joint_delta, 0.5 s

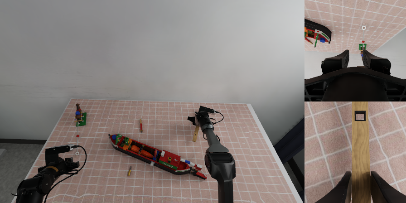R joints 3 140 -123 -16 48 30, 601 -315 50, 48 -17 -86, -34 -94 0, 21. L joints 14 51 -41 -4 41 4, 253 342 217, 68 13 -73, -18 98 0, 29. Camera -43 -37 890, 70 2 -71, 3 -100 0

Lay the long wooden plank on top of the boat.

R527483510525509443479 L500500500500500500501
